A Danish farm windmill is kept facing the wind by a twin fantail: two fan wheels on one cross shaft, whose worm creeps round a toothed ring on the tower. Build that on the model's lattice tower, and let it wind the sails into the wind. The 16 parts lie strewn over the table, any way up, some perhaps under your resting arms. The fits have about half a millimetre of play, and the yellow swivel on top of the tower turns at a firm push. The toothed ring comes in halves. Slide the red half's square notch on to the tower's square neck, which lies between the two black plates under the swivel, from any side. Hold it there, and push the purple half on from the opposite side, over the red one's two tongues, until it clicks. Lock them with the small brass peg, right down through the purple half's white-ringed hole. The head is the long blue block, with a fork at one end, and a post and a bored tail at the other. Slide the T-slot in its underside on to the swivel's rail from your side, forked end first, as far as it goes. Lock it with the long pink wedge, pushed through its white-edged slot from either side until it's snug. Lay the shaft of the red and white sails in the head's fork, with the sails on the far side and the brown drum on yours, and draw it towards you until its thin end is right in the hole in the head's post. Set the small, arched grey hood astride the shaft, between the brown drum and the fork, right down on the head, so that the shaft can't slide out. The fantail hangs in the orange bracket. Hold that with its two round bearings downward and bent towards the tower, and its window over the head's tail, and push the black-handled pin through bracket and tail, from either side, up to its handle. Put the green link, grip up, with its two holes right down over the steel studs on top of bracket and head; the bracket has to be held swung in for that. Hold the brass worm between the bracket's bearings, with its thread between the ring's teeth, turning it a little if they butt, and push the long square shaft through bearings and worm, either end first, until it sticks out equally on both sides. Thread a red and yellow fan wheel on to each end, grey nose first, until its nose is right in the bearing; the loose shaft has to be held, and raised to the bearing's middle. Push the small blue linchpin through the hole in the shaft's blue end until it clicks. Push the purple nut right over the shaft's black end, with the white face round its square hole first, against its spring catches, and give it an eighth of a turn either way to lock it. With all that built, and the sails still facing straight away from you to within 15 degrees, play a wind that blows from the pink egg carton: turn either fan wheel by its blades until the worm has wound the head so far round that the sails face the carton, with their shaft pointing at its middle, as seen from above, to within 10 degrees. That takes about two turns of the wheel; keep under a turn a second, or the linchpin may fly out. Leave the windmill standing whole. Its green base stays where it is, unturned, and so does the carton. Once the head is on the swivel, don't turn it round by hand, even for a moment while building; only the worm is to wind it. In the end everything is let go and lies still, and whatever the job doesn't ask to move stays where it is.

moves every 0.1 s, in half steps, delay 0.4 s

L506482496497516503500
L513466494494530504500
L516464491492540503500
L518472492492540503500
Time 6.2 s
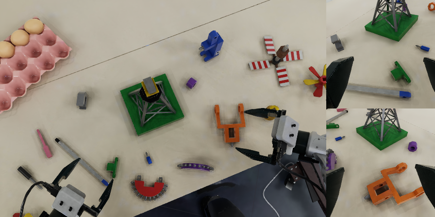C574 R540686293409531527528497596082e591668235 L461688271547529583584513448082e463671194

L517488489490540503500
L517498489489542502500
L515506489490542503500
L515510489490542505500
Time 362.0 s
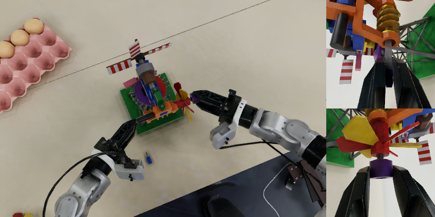C574 R514681311411517541492403524024e586658263 L483680297556517581506597475008e450661218

hold
hold
hold
R497500501
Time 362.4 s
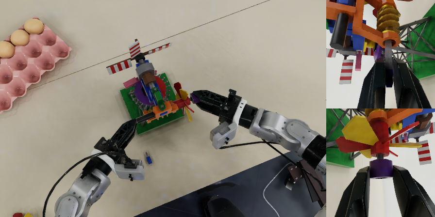C574 R514681311411517541493403524024e586658263 L483680297556517581506597475008e450661218

R496500499
R494500498503502499490
R491500495
R490502494501502498490
R488502491
R488500487
R486500486499496502490
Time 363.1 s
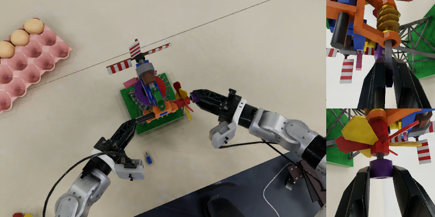C574 R514681312411517543493403524024e586658263 L483679297556517581507597475008e450661218

R500500500500500500490
R500500500
hold
hold
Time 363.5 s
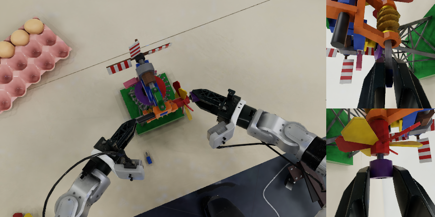C574 R514681312413518545492403524024e586658262 L483679297556517581507597475008e450661218

hold
R497498497499490502490
R497500497499482504490
R497500497500478506490
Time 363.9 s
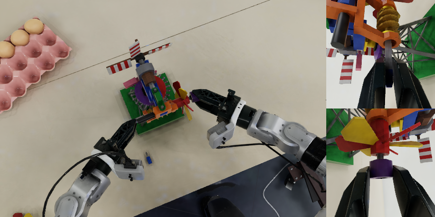C574 R514681312413518545492403524024e586658263 L483680297556517581506597475008e450661218

R498500495499476508490
R500500496499484504490
R500500496499492502490
hold
hold
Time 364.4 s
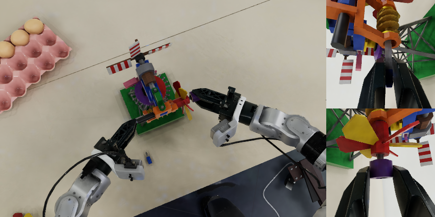C574 R513681312409517537492403524024e584658264 L483680297556517581507597475008e450661218

hold
R495500496
R493500495 L500500500
R492500493499496502490 L503500499
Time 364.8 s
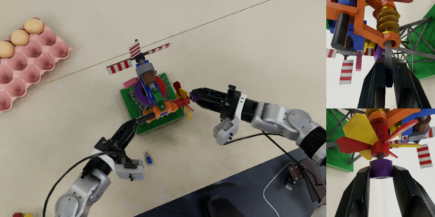C574 R514681312407516533492403523024e583658266 L483680297556517581507597475008e450661218

R490500492
R488498491
R487498489 L504500500
R486498486 L504500500501502498493
R486498486499494502490 L507500498
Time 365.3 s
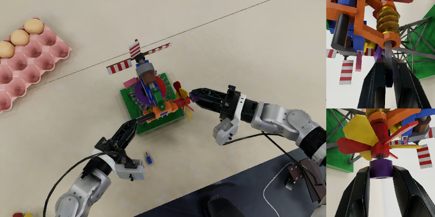C574 R513681312407515533492403523024e583658266 L483680297556517581506597475008e450661218

R486498486499494502490 L507500498
R484498485497494501490 L507500498
R489500489 L504500500
R491500490 L504500500
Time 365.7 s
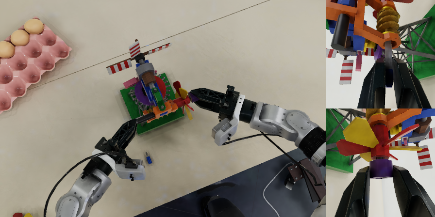C574 R513681312407515533492403523024e583658266 L483680297556517581507597475008e450661218

R493498491 L504500500
R493498491 L504500500
R493498491 L504500500
R493500491 L504500500
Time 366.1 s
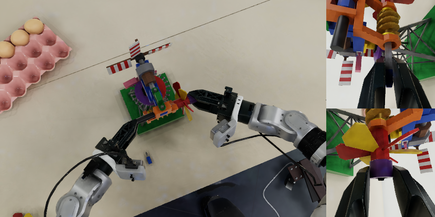C574 R512681311407515532492403523024e583658266 L484680296556517581507597475008e450661218

R495500492 L504500500
R497498497
R497498497
R497500497
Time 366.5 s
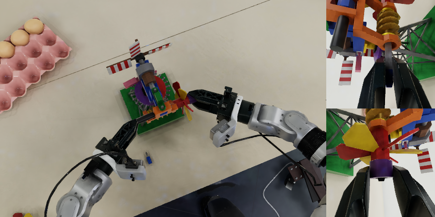C574 R511681311407516532492403524024e583658266 L484680297556517581507597475008e450661218

R497500497
hold
R501500498
R502500501
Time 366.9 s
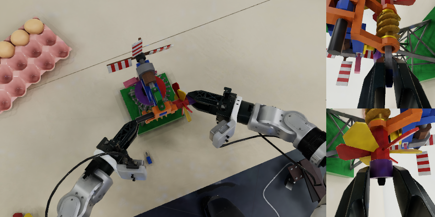C574 R511681311406516532492403524024e583658266 L484680297556517581507597475008e450661218

R504500501
R506500502
R507500505
R509500505
R506500507
R506500507
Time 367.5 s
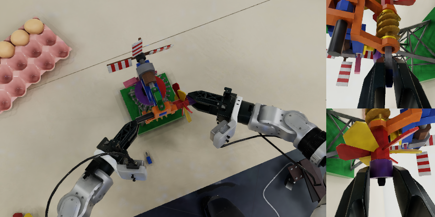C574 R511681310406515531492403524024e583658266 L485680296557517581507597475008e450661218

R506500507
R506500507
R506500507
R506500507
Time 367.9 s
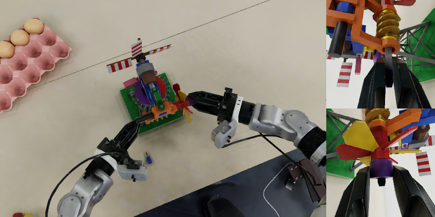C574 R511681310406515530493403525024e583658266 L485680296557517580507597475008e450661218

R504502506
R504502506
R504502506
R502502505
R502502505
R503500503
R501500503
hold
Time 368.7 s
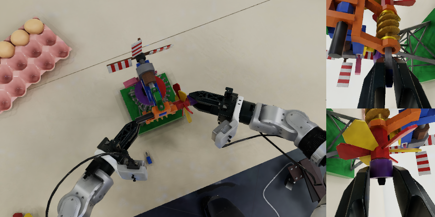C574 R512681310406515530493403524024e583658266 L485680296557517580507597475008e450661218

R504500501
R504500501
R506502502
R507502503
R507502503
R509502505500500500490
R509502505
R507502505
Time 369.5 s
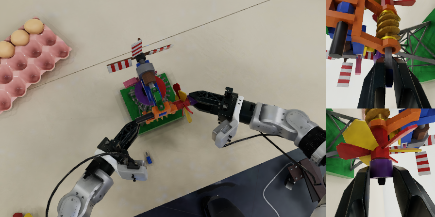C574 R512680310406515529493403524024e583658266 L485680296557517580507597475008e450661218

R505502504
R503502503
hold
hold
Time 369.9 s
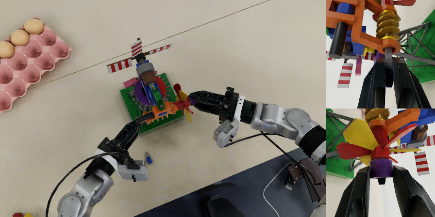C574 R512680310405514528493403524024e582658266 L485680296557516580507597475008e450661218

hold
hold
R497500497
hold
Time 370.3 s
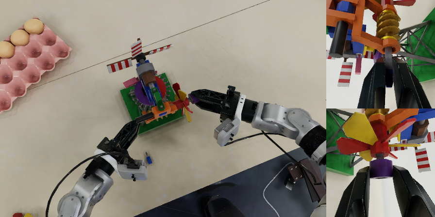C574 R513681311406515530493403524024e583658266 L485680296557517581507597475008e450661218

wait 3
R499500497485500494490
R499502497473500487490
R498500499464500482490
R498500499460502481490
R498502499460502482490
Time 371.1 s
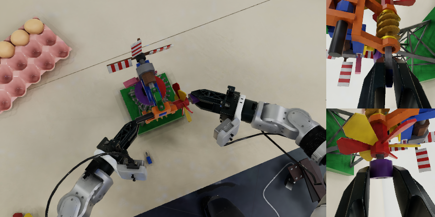C574 R513681311406516530492403525024e583658266 L485680296557517581507597475008e450661218

R498502499460502482490
R498502499460500482490
R501502498458500482490
R501502498457498484490
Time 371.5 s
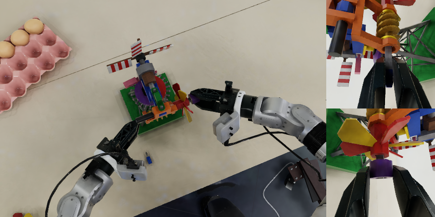C574 R513681311409532526481412543024e583655267 L485680296557517581507597475008e450661218

R501502498459498484490
R501502498459500484490
R501502498459500484490
R500500500472500489490
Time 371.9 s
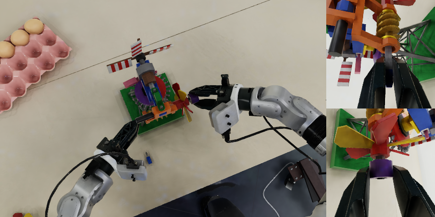C574 R513682311413548516472428563024e582652270 L484680296557517581507597475008e450661218

R500500500487500495490
hold
hold
hold
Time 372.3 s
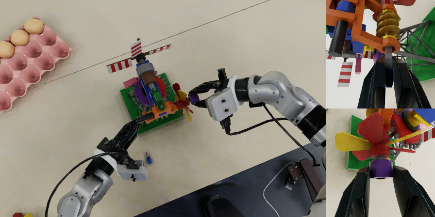C574 R513682310419558503465447577024e579650273 L485680296557517581507597475008e450661218

hold
L500498500500502500525
L500498500500502500525
L500500500500500500518
L495502502
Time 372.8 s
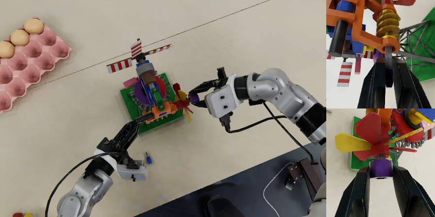C574 R513682310420559501464451579024e578649273 L485680296557517581507597475008e450661218

L495500502
hold
hold
R498500499500502500490 L484496479
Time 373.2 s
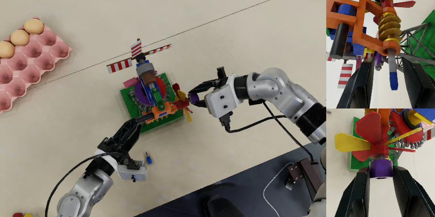C574 R513682310419559501464451579024e578649274 L485680296558517580507597475031e450661218

R497500497 L470492456
R497500497501504498490 L451488449498496499500
R497500497 L444484457499490497500
R497500497 L441486465497488497500
R497502497501502498490 L435492486494480498500
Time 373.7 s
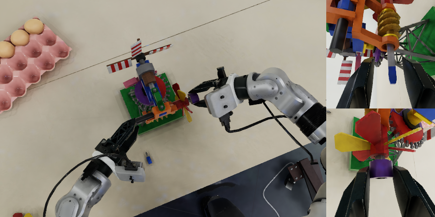C574 R513682310420559501465451579024e578649274 L483680294556518581506596474031e449660216

R495500496501504498490 L427498506493472497500
R497500497 L437504512492472499500
R497500497 L429510511487468499500
L421514511485464499500
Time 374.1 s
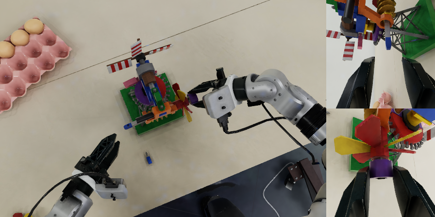C574 R512682310420560502465451580024e579649273 L472679287551520584508596472031e446654208

L437510508488472498500
L435512501486470497500
L426516497484466496500
L413518492482458495500
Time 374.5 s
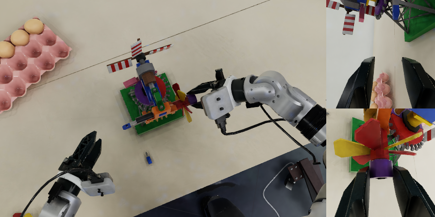C574 R512682310421561504466451580024e579649273 L461679289537524590515594469031e446652207

L413518488481458493500
L411516481479458492500
L415514481481458493500
L415516476479456492500
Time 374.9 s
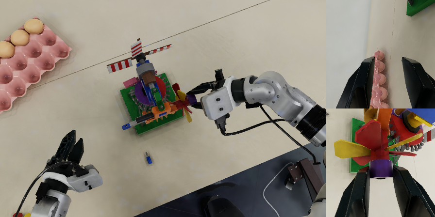C574 R512682310420561504466451580024e579649273 L450681289521530593524591465031e445651206

L416518474480456490500
L419516471480458490500
L420518469480458490500
L423514466482458491500
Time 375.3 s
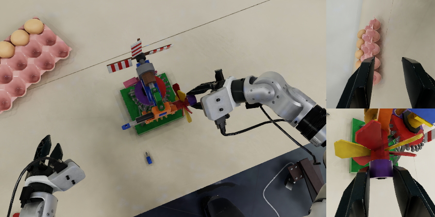C574 R512682309420561504466451580024e579649273 L436684287499541591537585463031e445649205

L426512465483458489500
L431512461482458487500
L436510461482458487500
L442512456482460485500
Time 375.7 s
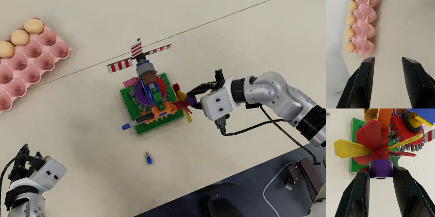C574 R512682309421561504466451580024e579649273 L424688282481552583552577464031e445648205

L446512456482460485500
L452510452483460483500
L457510451483460483500
L466512449484460479500
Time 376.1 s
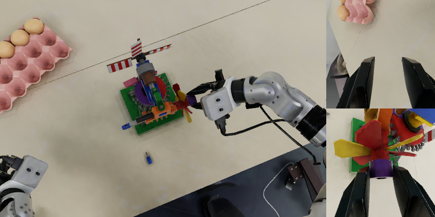C574 R512682309421561504466451580024e579649273 L414691276468562571567568471031e444647206

L469508447484460479500
L478508445485462477500
L481508443485462477500
L485506443487462478500
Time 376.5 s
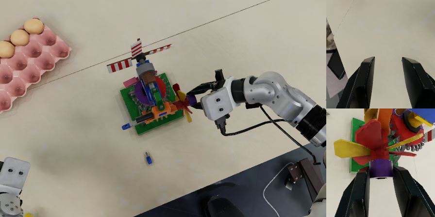C574 R512682309421561504466451580024e579649273 L407693269461573557580557481031e444647208

L487504444488462476500
L492502443488462476500
L492498443488462476500
L496498443488462474500
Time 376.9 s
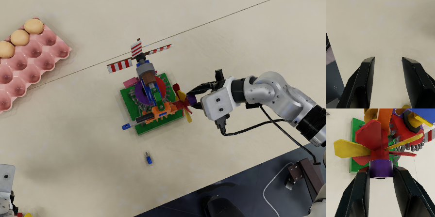C574 R512682309421561504466451580024e579649273 L405695261463583542590543496031e444646209

L498496444488462474500
L502492445489462472500
L506488445489462472500
L514484446490464470500
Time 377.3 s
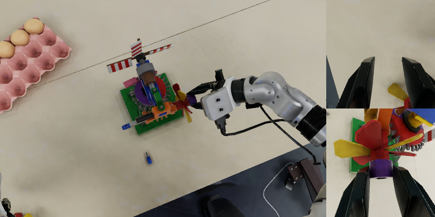C574 R512682309421561504466451580024e579649273 L405696253469591529595528513031e443645210

L520480452492466471500
L514484465494476483500
L515486472495480485500
L514484475497482486500
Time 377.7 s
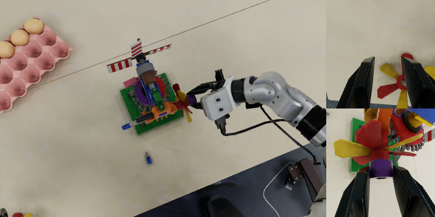C574 R512682309421561504466451580024e579649273 L407695246481596519594512532031e443642212

L515482478497482486500
L510484480498484489500
L507488481497488490500
L504496484498490493500e501484498
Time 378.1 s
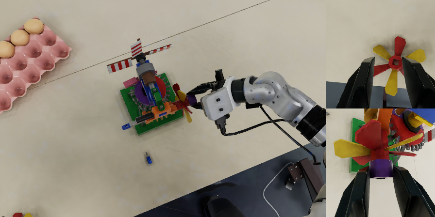C574 R512682309421561504466451580024e579649273 L411692242491598515589501545031e443640212

L503506486496490494500e500488500
L506512485496490494500
L504514484496490494500
L501510487497494497500
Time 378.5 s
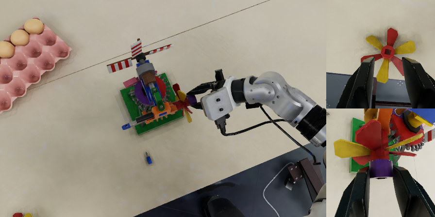C574 R512682309421561504466451580024e579649273 L414690240498599515586493551031e443639212

L497504490
L497502490
L495502490
L495502492
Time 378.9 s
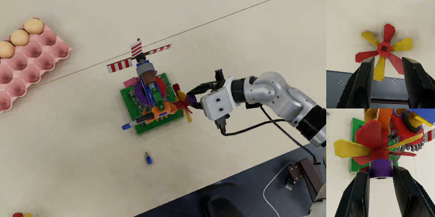C574 R512682309421561504466451580024e579649273 L415691240502599515583490554031e443638212

L495502490
L495502492
L496500494
L495498496
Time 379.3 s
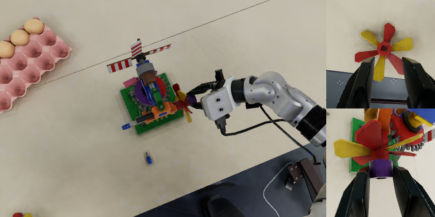C574 R512682309421561504466451580024e579649273 L415691239502599515583490555031e443638212

hold
hold
hold
hold
L497476507503512508500
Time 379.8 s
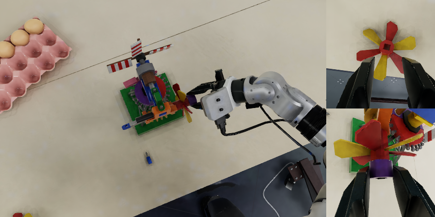C574 R512682309421561504466451580024e579649273 L415692239502599514583490556031e443638212

L492454514505526515500
L496452522510536519500
L500466523513538518500
L505482521515538516500
L508488529521538517500
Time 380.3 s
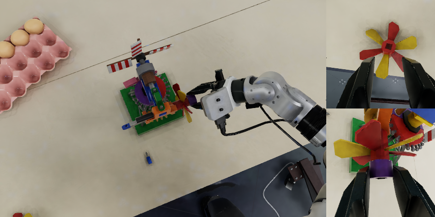C574 R512682309421561504466451580024e579649273 L414689239499599515584493553031e443636211

L510494530523538517500
L514494537528538517500
L514496535530538518485
L514498531530536518485
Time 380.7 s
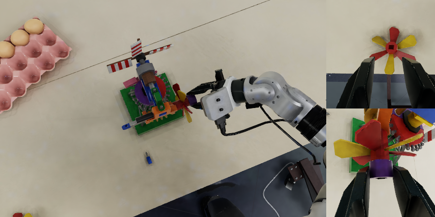C574 R512682309421561504466451580024e579649273 L413684239491598520595503531031e444629205

L515504516527532519492
L513510501524530520500
L511510483521526523500
L509510476520526525500
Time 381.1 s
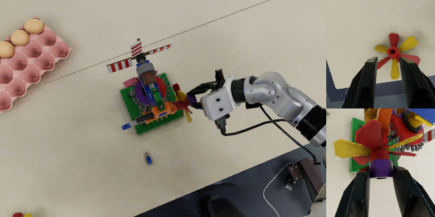C574 R512682309421561504466451580024e579649273 L414684242484593534599513509018e448619202

L510510468517526528500e506498485
L513512460515526529500e502504484
L515516450508522524500
L517524444502516518500
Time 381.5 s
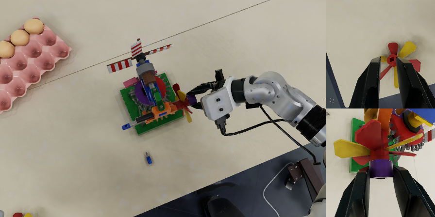C574 R512682309421561504466451580024e579649273 L415684241480585548597525496017e450614202

L513520454503510514500
L511518461502508511500
L506514468500506511500
L502516477497502507500
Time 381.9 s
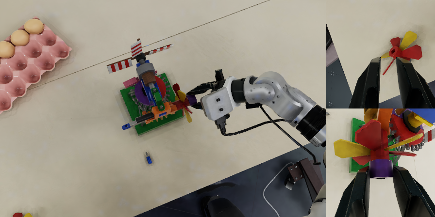C574 R512682309421561504466451580024e579649273 L417685236474576559589542485017e451614201

L498518484496500505500
L495522485497500503500
L494524487496500505500
L494522487
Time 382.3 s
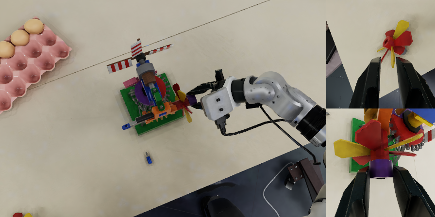C574 R512682309421561504466451580024e579649273 L419688231472573563585549480017e450616200

L494516487
L494510487
L496506488
L498506489
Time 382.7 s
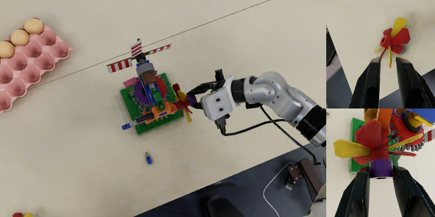C574 R512682309421561504466451580024e579649273 L419690231472572563583551479017e449618200

L498506489
L498506489
L497506490
L498504493
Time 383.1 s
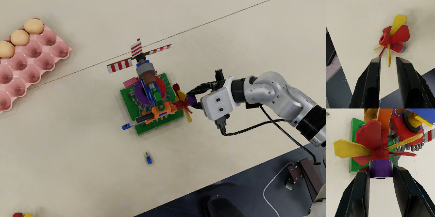C574 R512682309421561504466451580024e579649273 L419691231471572563583552478017e449619200

L500502496
hold
hold
hold
